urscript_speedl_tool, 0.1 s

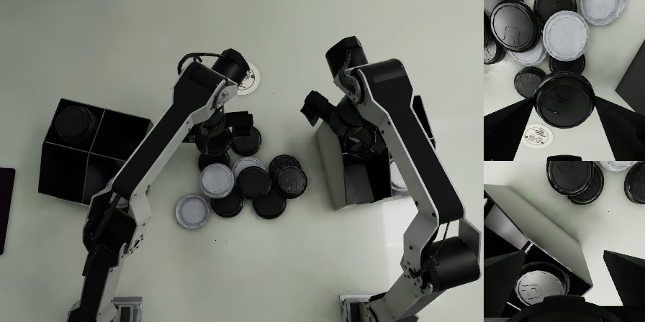R 190 682 217, 0 100 0, -77 0 64, 87. L -58 728 229, -1 100 -2, -99 -2 -10, 82. Camera 856, 1 97 23, 100 -1 0

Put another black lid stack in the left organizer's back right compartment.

speedl(in_tool([0.197, 0.106, 0.108, 0.00, 0.02, 0.12]), a=5) # right
rq_move(0) # right
speedl(in_tool([-0.044, 0.230, -0.148, 0.11, -0.13, -0.62]), a=5) # left
rq_move(49) # left
